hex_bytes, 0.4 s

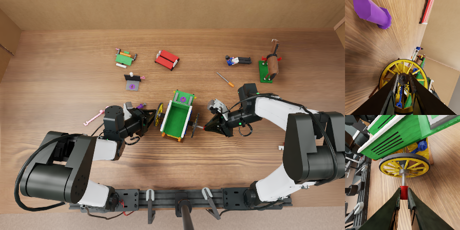R 132 727 197, -79 60 -12, 26 50 83, 16. L -75 732 253, 70 44 57, 15 -86 48, 23. Camera 791, 0 95 32, 100 0 0

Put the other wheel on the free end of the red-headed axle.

83C7FF831800800800FFF7F97FF7FF7FF7F5800FFF
